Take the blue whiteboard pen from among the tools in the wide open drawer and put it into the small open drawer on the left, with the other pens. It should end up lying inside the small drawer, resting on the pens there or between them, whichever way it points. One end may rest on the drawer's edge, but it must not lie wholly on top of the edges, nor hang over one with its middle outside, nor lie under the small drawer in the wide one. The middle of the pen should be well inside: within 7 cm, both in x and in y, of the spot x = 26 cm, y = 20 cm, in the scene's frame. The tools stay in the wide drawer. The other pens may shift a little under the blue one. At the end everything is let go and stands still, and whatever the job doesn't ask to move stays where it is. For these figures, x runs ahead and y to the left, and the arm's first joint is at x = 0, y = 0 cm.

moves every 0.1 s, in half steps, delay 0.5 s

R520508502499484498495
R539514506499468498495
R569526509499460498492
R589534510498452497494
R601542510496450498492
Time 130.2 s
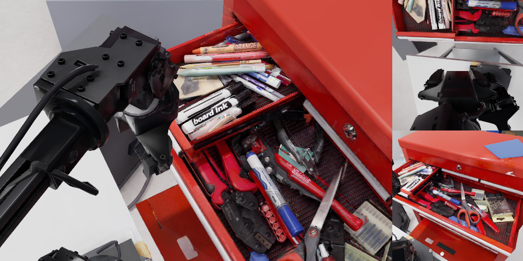C556 R486608318493599512449487585053

R606544511497444495494
R602546509497442495492
R592546508497440495494
R575548507497440495494
R560550505498440497500
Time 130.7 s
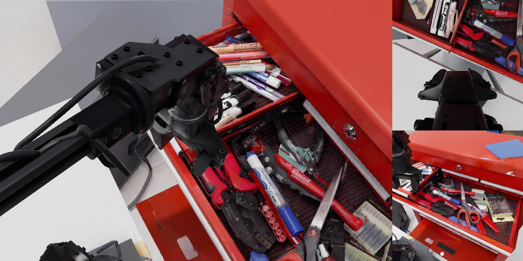C556 R499614320493599508417490555043

R536548501498444497500
R515546498497448495500
R505536497498456497500
R499530494497462499500
R500516496500480500500
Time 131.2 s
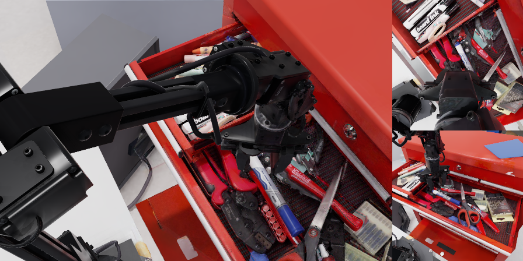C556 R520626323497600502400497497032

R498508497
hold
hold
R499504498
hold
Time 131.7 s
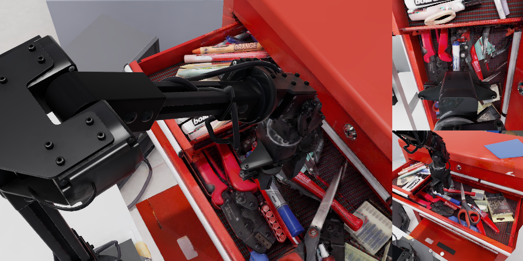C556 R525633323502600501410503457031

hold
hold
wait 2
R503512498
R504524495
R501520497
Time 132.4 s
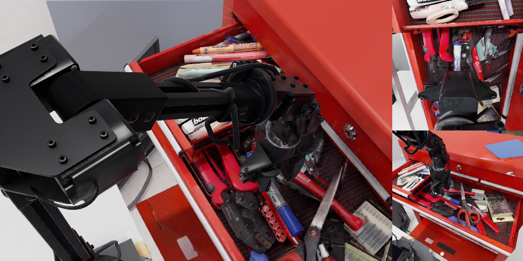C556 R525634323502600501411502455031

R501516497
R502516496
R502516496
R502512496
R501512497
R501514497
R501512497
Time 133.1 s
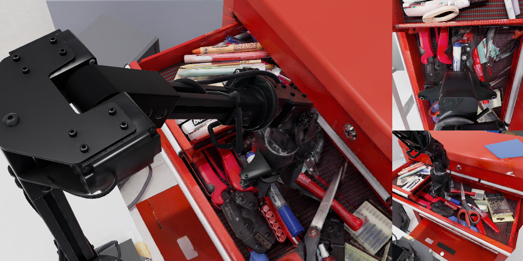C556 R525638323502600501411503454031

R501506497498502501469
R502500499500502500469
R502500499500502500484
R502500499500502500486
R502500499500502500486
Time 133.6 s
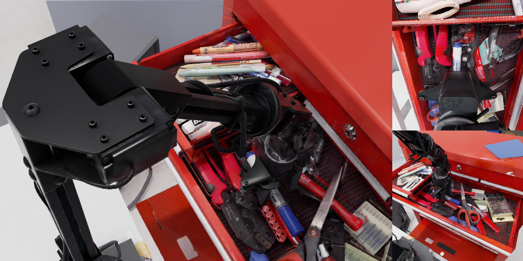C556 R525642323502600501411502454031

R502500499500502500486
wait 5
R500482500
R499464498
R500430500
R502406503
R500396526505500492490
R489398542504500495490
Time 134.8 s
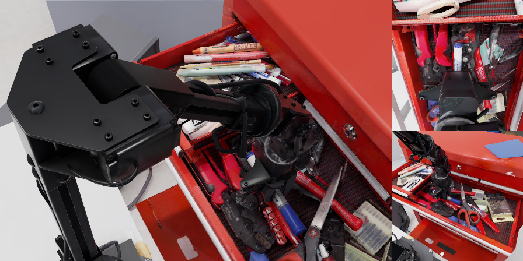C556 R525642322502600500411502454015

R471430577504496495490
R456464606504494495490
R444486613502492499490
R444496613500494500490
R447504604498494501490
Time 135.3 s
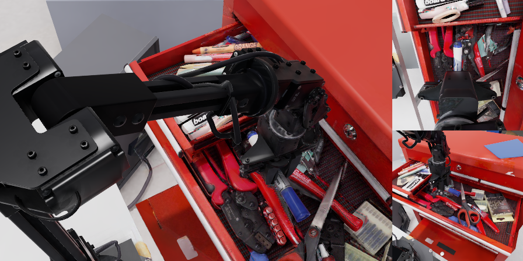C556 R524626323498600498410497457015

R451508595500494500490
R461524569
R470538550
R482542528
R490540514
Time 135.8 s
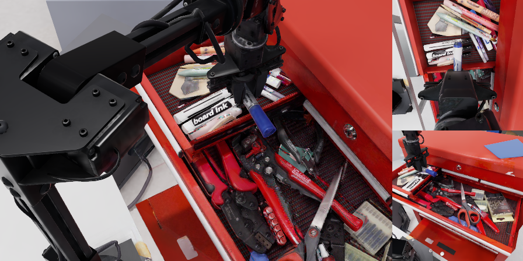C556 R514619347501600501409502458014

R494528506
R494522501
R494510501
R492502503
R492498503
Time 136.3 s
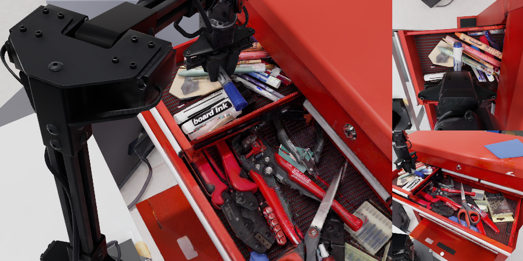C556 R508627360501600501410501456014

R494498501
R495498503
R495498503
R494498501
R495498503
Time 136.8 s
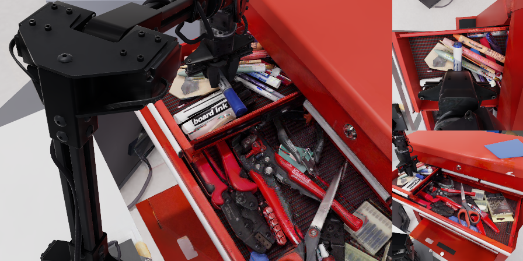C556 R508631361501600501410502456015

hold
hold
hold
R500498500500500500514
R500500500500500500511
R502500499500500500508
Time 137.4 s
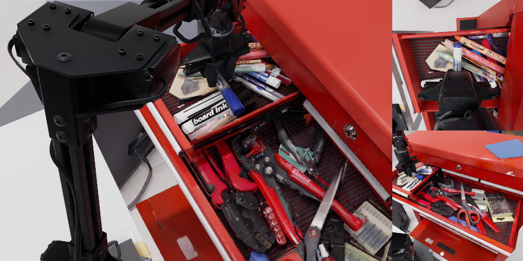C556 R507631361501600501410502456015

hold
hold
hold
R501484502500500500509
R501468502500500500509
R499438498500500500505
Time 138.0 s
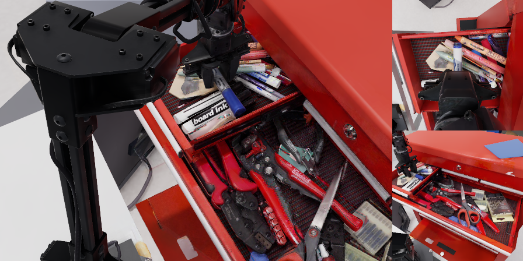C556 R507631361501600501410502456025

R497412499
R497418502
R498442501
R497470499
R499486503
R498492501
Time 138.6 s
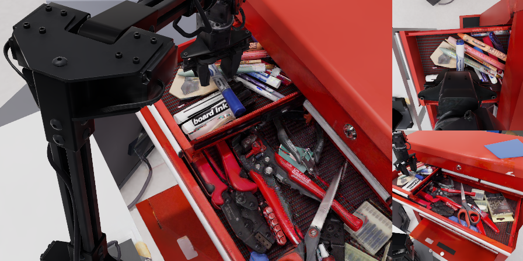C556 R507625360499600498410499456033

R500492500
R500492500
R500494500
R500494500
R500494500
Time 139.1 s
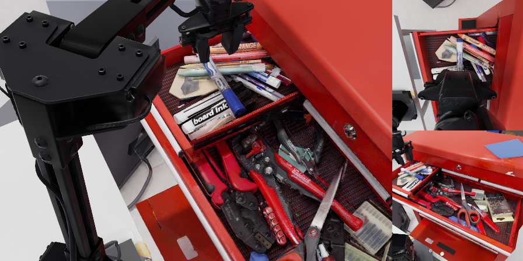C556 R506616360500600500410500456033

hold
hold
hold
hold
hold
hold
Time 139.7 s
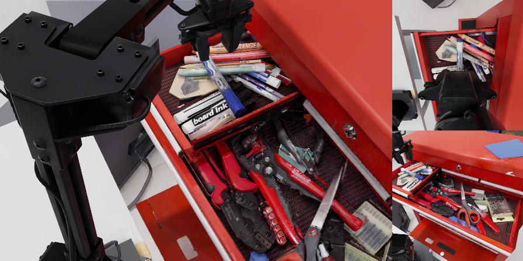C556 R506615360500600500410500456033

hold
hold
hold
hold
hold
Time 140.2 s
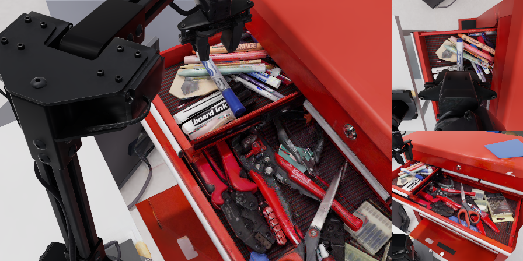C556 R506615360500600500410500456033

hold
hold
hold
hold
hold
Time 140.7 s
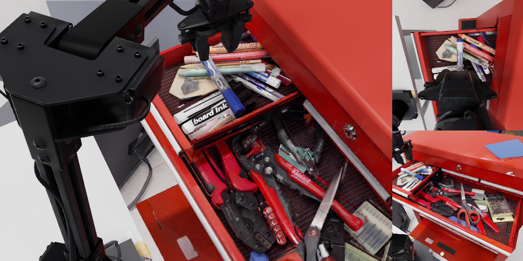C556 R506615360500600500410500456033

done
